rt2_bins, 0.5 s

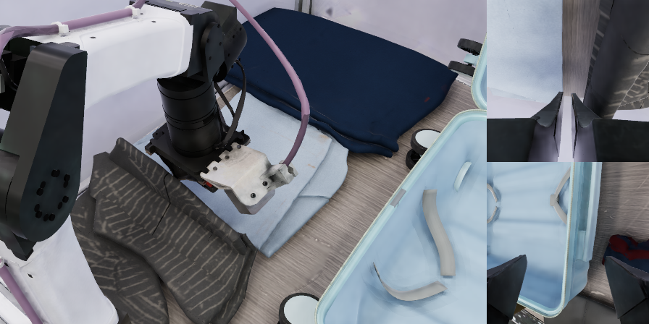R 306 -276 170, 65 47 -60, 13 -84 -52, 88. L 263 417 93, 10 1 -99, -99 1 -10, 7. Camera -115 -12 698, 52 46 -72, 65 -76 -1

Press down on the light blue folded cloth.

0 128 128 128 128 128 128 0 183 129 153 129 147 128 255
